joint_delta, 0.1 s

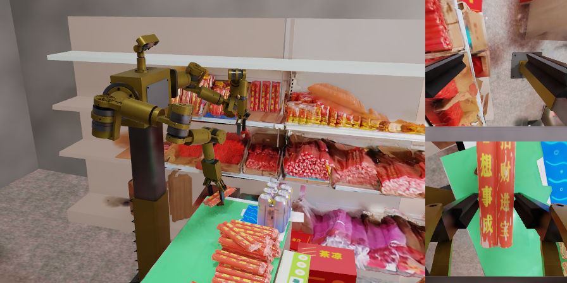R joints -11 73 -10 -75 82 62 2, 392 -112 83, 7 25 -97, 96 -28 0, 55. L joints 34 50 -63 -113 -78 135 -68, 348 476 222, -1 -2 -100, -2 -100 2, 91. Camera 932 -1680 984, -32 88 -34, 94 34 0

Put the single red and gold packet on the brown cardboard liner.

R499510516542537512371488
